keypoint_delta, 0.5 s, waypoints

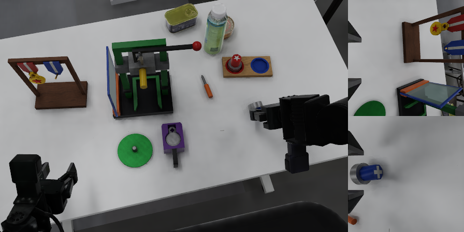R 241 843 374, -17 86 48, -97 -6 -22, 52. L -268 783 199, 1 65 76, 100 0 -1, 53. Camera 900, 0 92 39, 100 0 0

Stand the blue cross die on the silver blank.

R496502503506496508500505494 L500500500504500500495500500
